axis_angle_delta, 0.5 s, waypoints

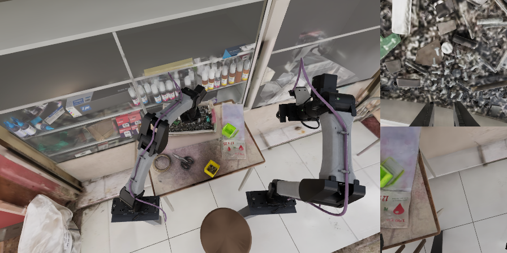R 271 -354 310, 45 1 -89, 0 -100 -1, 90. L 405 50 80, 13 5 -99, 26 -97 -1, 14. Camera -144 68 947, 51 -2 -86, -5 -100 0

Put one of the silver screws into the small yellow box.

left position: 1.9 1.1 -3.3; rotation: -0.43 0.88 -0.19 7.5; gripper: 1.2
